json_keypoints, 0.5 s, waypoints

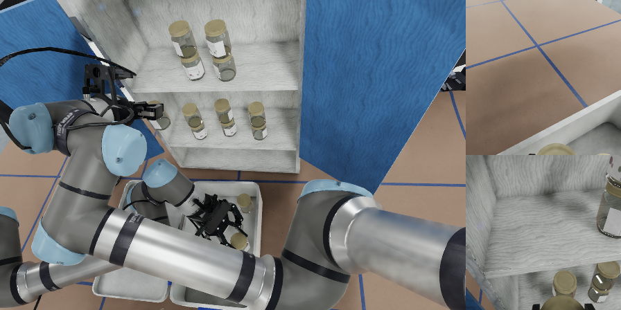R 590 144 437, 73 -13 -68, -18 -98 0, 47. L 342 -53 133, -32 -56 -77, -87 50 0, 47. Camera 149 -198 923, 51 20 -84, 10 -98 -18
{"right": {"points": [502.7, 160.3, 518.2, 595.9, 177.6, 437.2, 583.7, 111.3, 437.0]}, "left": {"points": [380.6, 13.4, 225.3, 313.0, -36.6, 133.3, 371.4, -70.1, 133.3]}}

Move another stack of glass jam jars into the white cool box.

{"right": {"points": [500.6, 161.3, 514.1, 589.9, 159.2, 432.7, 585.0, 132.5, 432.6]}, "left": {"points": [379.7, 11.7, 224.1, 329.2, -48.3, 132.2, 353.0, -62.0, 132.2]}}
